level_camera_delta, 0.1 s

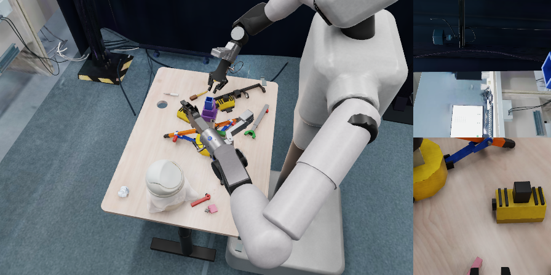R 28 1026 1025, -45 63 -64, -80 4 60, 19. L -68 782 709, -52 2 85, 7 100 2, 17. Camera 1121, 0 80 60, 100 0 0

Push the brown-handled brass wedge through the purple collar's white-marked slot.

R496508521509505496499 L500500500500500500501
